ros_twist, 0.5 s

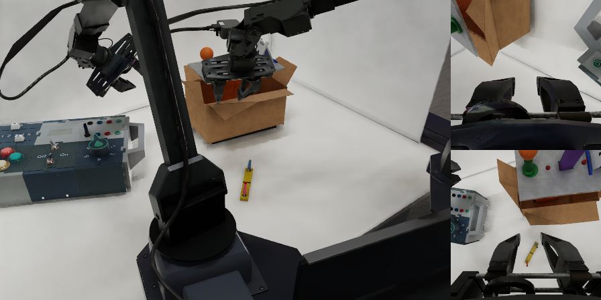R 348 87 184, 45 2 -89, -6 -100 -5, 44. L 511 262 188, 52 -56 -65, -4 74 -67, 29. Camera -395 415 586, 76 -33 -56, -39 -92 0

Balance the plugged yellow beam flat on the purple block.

right_twist: {linear: {x: -0.084, y: 0.004, z: -0.081}, angular: {x: 0.00, y: 0.05, z: -0.45}}
right_gripper: {position: 0.044}
left_twist: {linear: {x: 0.000, y: 0.000, z: 0.000}, angular: {x: 0.00, y: 0.00, z: 0.00}}
left_gripper: {position: 0.028}
